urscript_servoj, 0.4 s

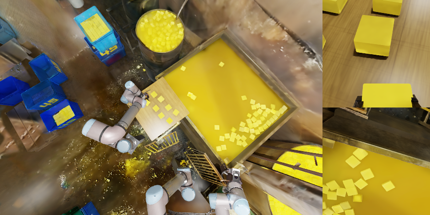R joints 44 -127 110 -94 -69 -40, 375 -409 1071, 49 0 -87, 2 100 1, 88. L joints 102 -76 113 -116 -122 -70, 459 440 745, -5 -55 -83, -100 7 1, 50. Camera 323 160 2077, 13 9 -99, 57 -82 0
servoj([0.7699, -2.2150, 1.9239, -1.6449, -1.2122, -0.6979]) # right
rq_move(0) # right
servoj([1.7834, -1.3223, 1.9789, -2.0236, -2.1371, -1.2162]) # left
rq_move(108) # left

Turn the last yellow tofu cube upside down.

servoj([1.8411, -1.2566, 1.9453, -1.9542, -2.2606, -1.1028]) # left
